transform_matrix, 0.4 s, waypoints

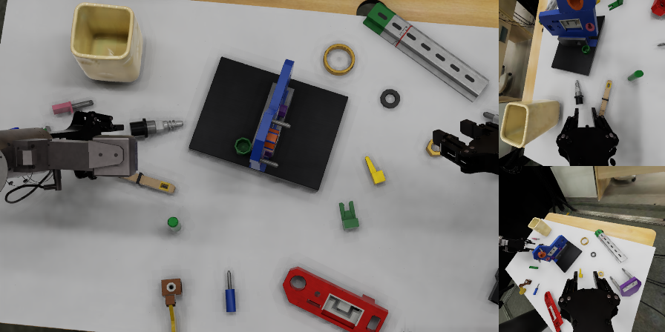R 403 -233 173, 45 55 -70, 46 -82 -35, 37. L 379 204 47, 33 -47 -82, -94 -11 -31, 31. Camera 149 -7 1087, 20 2 -98, 10 -99 0
right matrix: 0.761 0.463 0.454 0.403 0.166 -0.816 0.554 -0.233 0.627 -0.347 -0.697 0.173; gripper: 0.037
left matrix: -0.058 -0.944 0.325 0.379 -0.875 -0.108 -0.471 0.204 0.480 -0.312 -0.820 0.047; gripper: 0.031

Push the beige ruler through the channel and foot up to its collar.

right matrix: 0.761 0.463 0.455 0.404 0.167 -0.817 0.553 -0.233 0.627 -0.344 -0.699 0.173; gripper: 0.038
left matrix: -0.140 -0.985 0.102 0.356 -0.920 0.092 -0.381 0.216 0.366 -0.147 -0.919 0.064; gripper: 0.032
